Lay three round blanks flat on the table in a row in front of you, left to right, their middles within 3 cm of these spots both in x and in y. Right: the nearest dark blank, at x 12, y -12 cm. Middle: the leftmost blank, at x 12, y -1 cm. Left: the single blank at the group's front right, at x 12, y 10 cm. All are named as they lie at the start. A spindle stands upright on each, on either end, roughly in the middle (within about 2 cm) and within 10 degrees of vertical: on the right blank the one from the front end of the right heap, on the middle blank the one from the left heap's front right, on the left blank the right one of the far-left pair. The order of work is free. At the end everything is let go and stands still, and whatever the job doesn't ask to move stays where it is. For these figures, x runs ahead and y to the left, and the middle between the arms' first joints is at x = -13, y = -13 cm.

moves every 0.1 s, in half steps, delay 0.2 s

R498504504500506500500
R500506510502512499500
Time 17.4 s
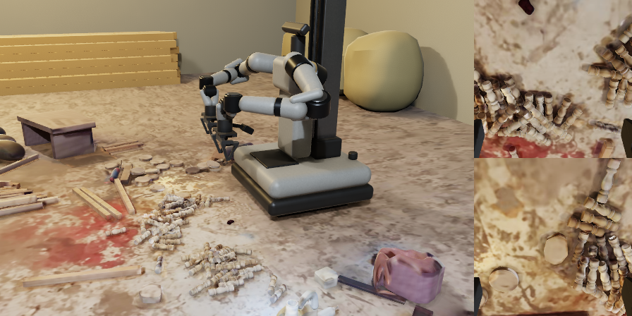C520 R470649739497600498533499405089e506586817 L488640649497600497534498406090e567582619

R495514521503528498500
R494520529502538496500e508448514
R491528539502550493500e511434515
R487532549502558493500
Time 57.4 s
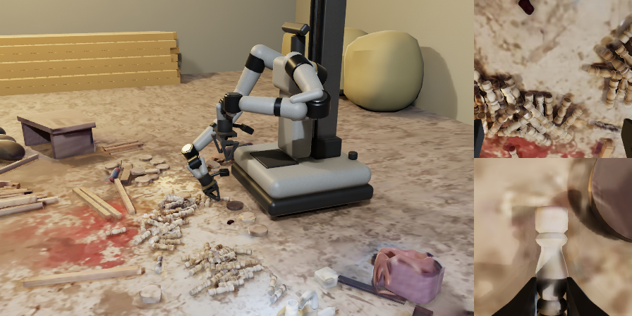C520 R479716713549587508516501401018e494618754 L488640649497600497534498406090e567582619

R499500498501500502491
hold
R496502505
R498500504
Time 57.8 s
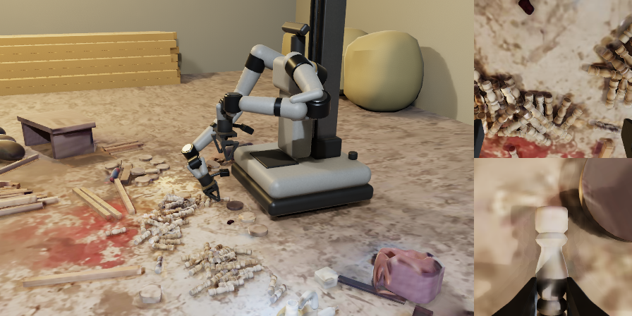C520 R479716712549587507515500401018e494618754 L488640649497600497534498406090e567582619

R500500500
hold
hold
hold
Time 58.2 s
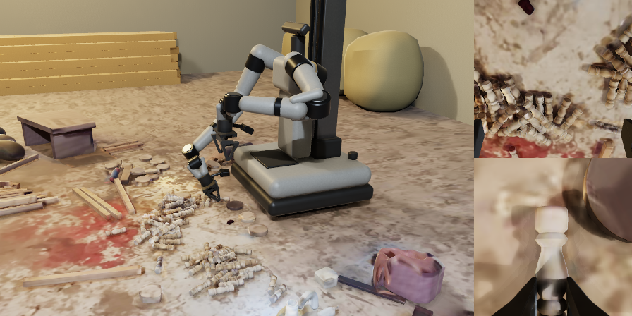C520 R478716713548587508515501401018e494618754 L488640649497600497534498406090e567582619

hold
R500494503
R498490507
R494484505
R489480508501502504490
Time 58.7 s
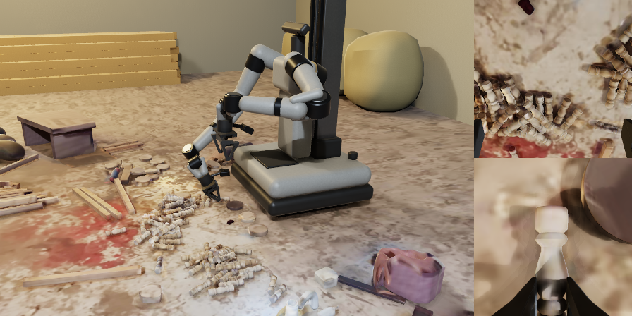C520 R480715712550587507516499401018e494618756 L488640649497600497534498406090e567582619

R491472504e497490550
R491466509501500504490
R489450508501496514490
R487438502499492523490
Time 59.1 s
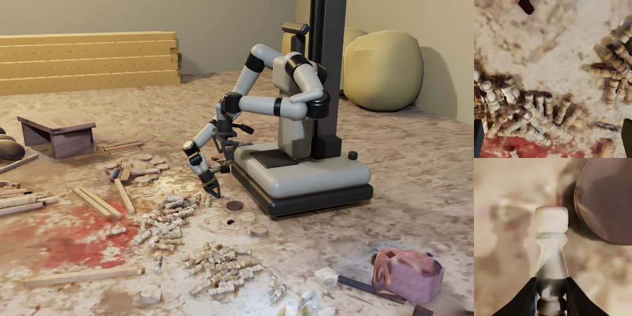C520 R479710712548588506515499401018e493616764 L488640649497600497534498406090e567582619

R476436495493486538490
R467444492491480551490
R474456484486474555490
R477464482483472555490
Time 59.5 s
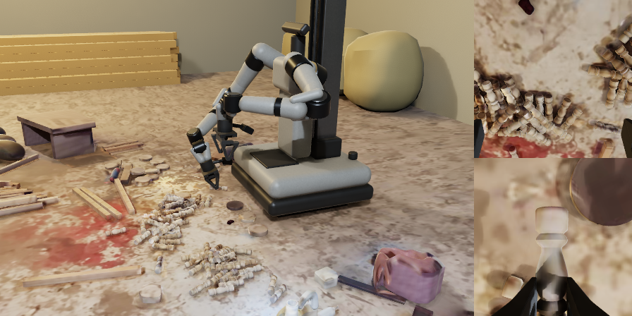C520 R475697709523597505525499403018e493611777 L488640649497600497534498406090e567582619

R480470483481472551490
R483472480478470548490
R494480482475466543490
R501482484474462539490
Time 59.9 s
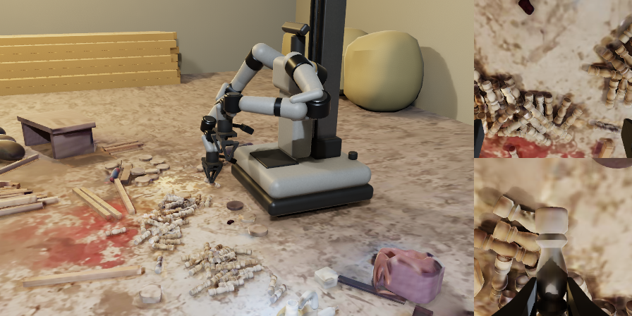C520 R470690704484598492546500411018e495607788 L488640649497600497534498406090e567582619

R511490492475456533490
R517492493474452529490
R525498497475450523490
R530502498474448519490
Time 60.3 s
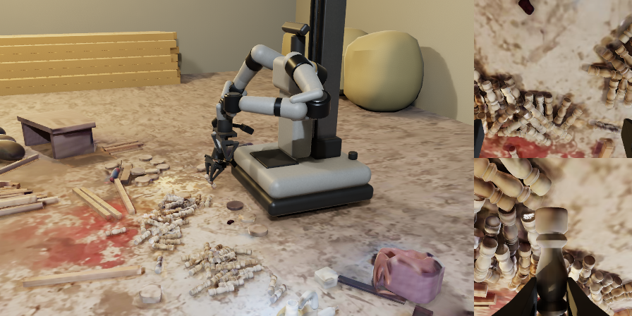C520 R471687700466587465572500430018e498605795 L488640649497600497534498406090e567582619

R535504497478446514490
R536506498480448510490e453416470
R524502502480446510490
R505486489476442515490
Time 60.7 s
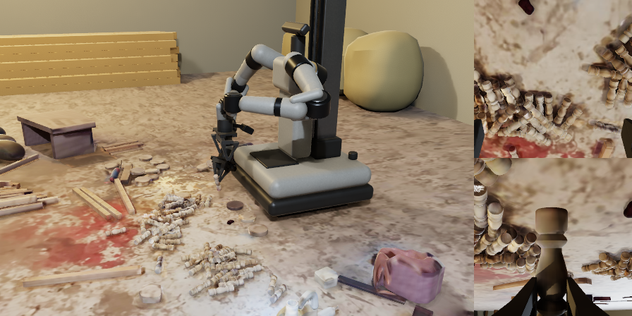C520 R483690701479577440593496463018e497597796 L488640649497600497534498406090e567582619

R511482475472440513490
R530494480475438506490
R542506487476440500490
R545510487476440498490
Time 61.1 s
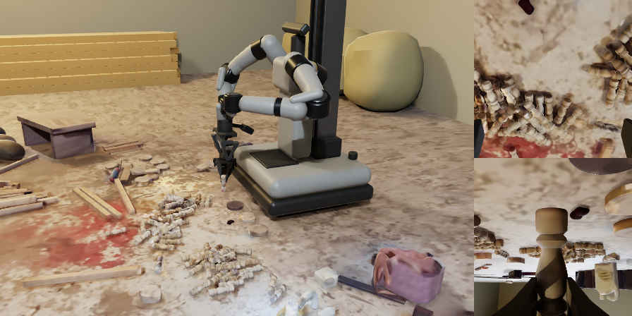C520 R487689701503564423600499503018e489587783 L488640649497600497534498406090e567582619

R539512486480452497490
R533516488486462498490
R532526494492478496490
R523534498496490498490
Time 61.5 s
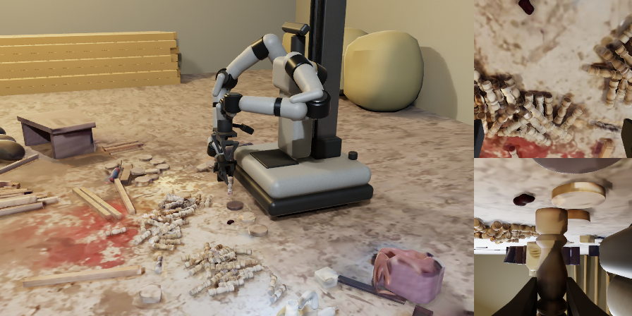C520 R494692700530553421593500536018e487591770 L488640649497600497534498406090e567582619

R516526498e506524471
R512518499e504514472
R500506490
R496498488
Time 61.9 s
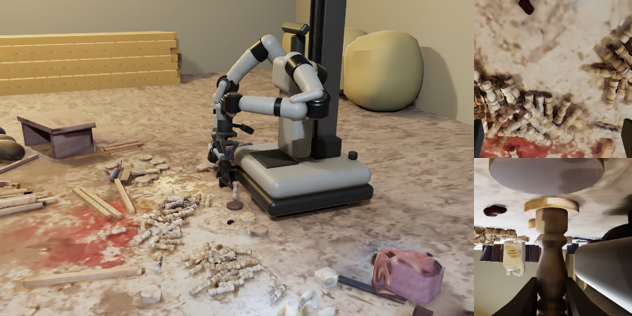C520 R499698703536553423591499542018e489596765 L488640649497600497534498406090e567582619

R498498494
R496498495
R498498494
R498498494
R498498497
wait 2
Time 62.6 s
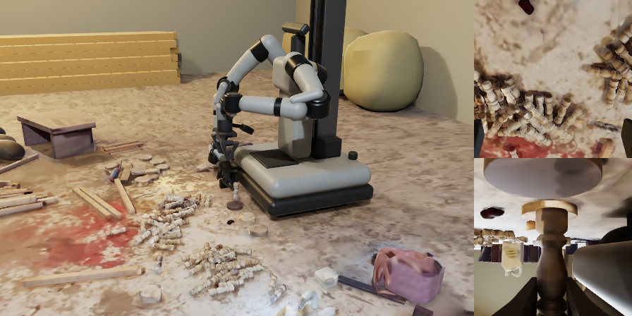C520 R498698701536552422591499542018e489597764 L488640649497600497534498406090e567582619

hold
R498506497
R495510494
R500516493
R505518494
R505518496
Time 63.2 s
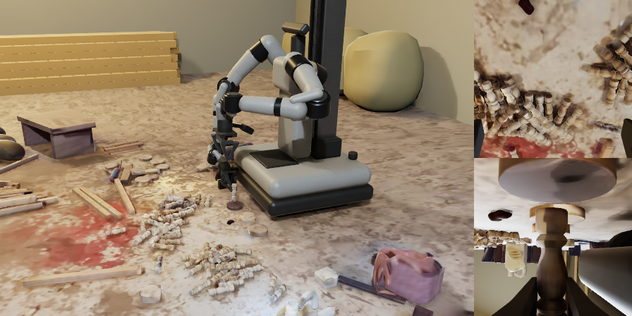C520 R496700700534552422591501540018e490599763 L488640649497600497534498406090e567582619

R505514496
R505510496
R506506498
R504502499
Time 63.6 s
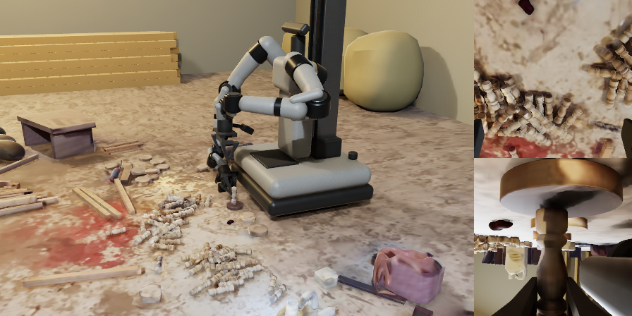C520 R496703699534552422591501540018e491602762 L488640649497600497534498406090e567582619

R504500499e500498490
R504500499e500498490
R506500501
hold
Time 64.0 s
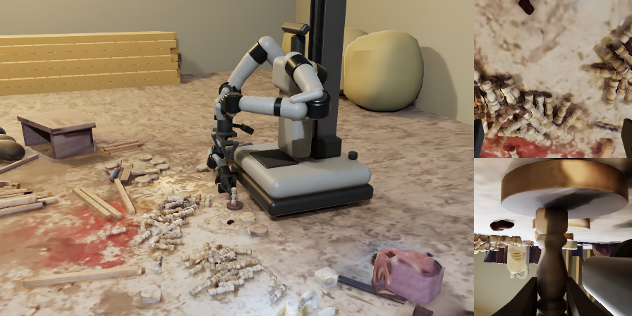C520 R497703699535552422592500540018e491603761 L488640649497600497534498406090e567582619

hold
R501502502502500499538
R500502503503500500538
R500500500500500500528
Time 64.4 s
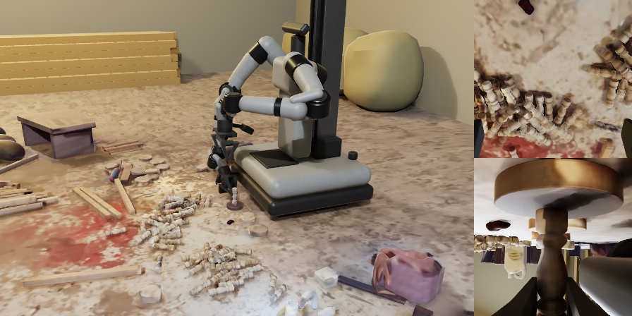C520 R497703699535551422591500541026e491603760 L488640649497600497534498406090e567582619

R500500500500500500508
hold
hold
hold
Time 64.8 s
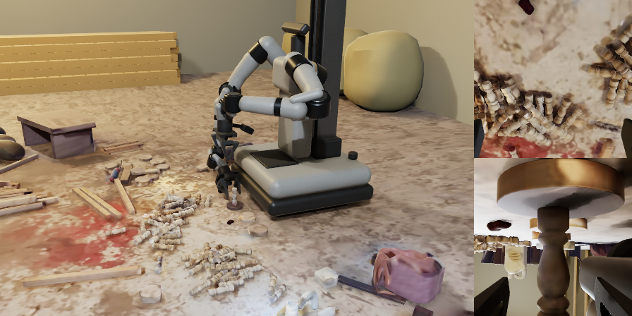C520 R497703699535552422591500541054e491602760 L488640649497600497534498406090e567582619

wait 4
R499496506 L502506496503494500500
R495494511 L504510492506488498500
R490490517 L510524480508472494500
R490484517 L513532473507460490500e515470497
R488478528 L519544461508446487493e518466497
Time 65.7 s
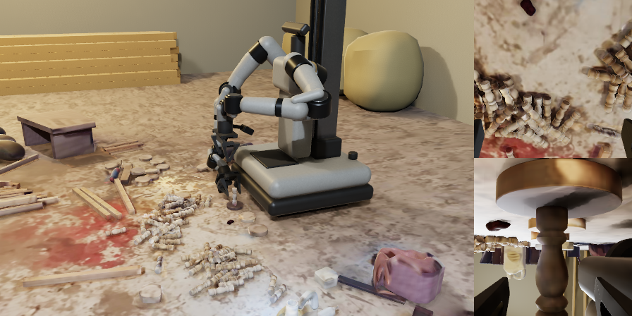C520 R496702699535552422591500541054e491601761 L488642648498600500542500409090e568581618

R485474533 L517544455508440487493
R471462546505504504500 L515544449511436487492
R460452554509508506500 L524556458515436487500
R436436564523520511500 L524556458515436489494
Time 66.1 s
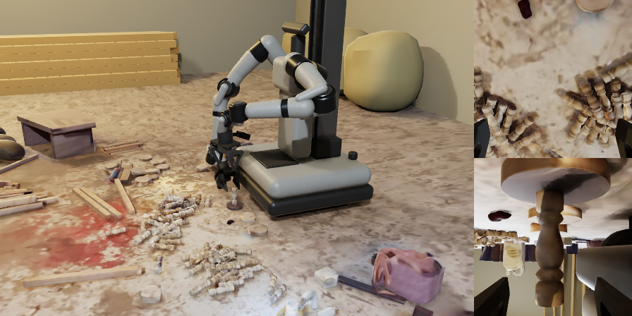C520 R495697705536552423591499542054e489593764 L491650640506600508575501434080e572578618

R417426570536530516500 L525556460516438488500
R410416566545534517500e504350559 L528558460517438490494
R404416562546536516500e518362556 L526558461517436493500
R421424551540532511500 L528558460518436494493
